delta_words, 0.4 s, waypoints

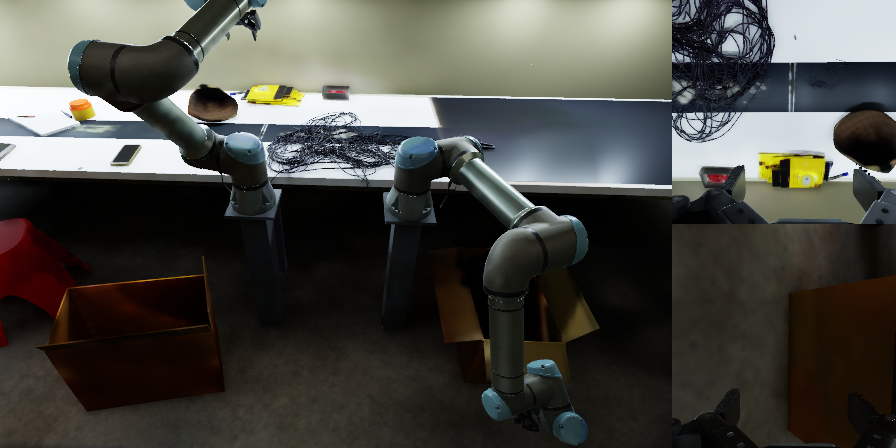R 597 1258 619, 4 77 63, 4 -63 77, 87. L -321 375 1440, 3 87 50, -100 1 6, 87. Camera 1419, 0 64 77, 100 0 0

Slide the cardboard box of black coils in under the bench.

R right 4 up 2 away 16 tipaway 0 open 1 L right 0
